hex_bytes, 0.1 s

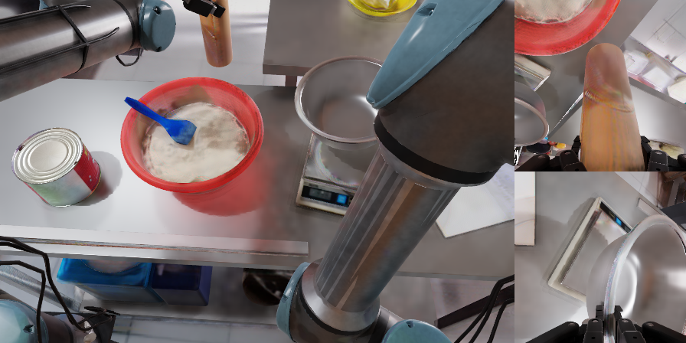R 302 569 581, -51 85 -14, -82 -53 -22, 12. L -96 456 700, 66 67 35, -46 -1 89, 59. Camera 781, -1 85 53, 100 1 0

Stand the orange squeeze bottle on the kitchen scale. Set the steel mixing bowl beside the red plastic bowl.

6E28818068B07FE7F7FFC800800800800800800C85
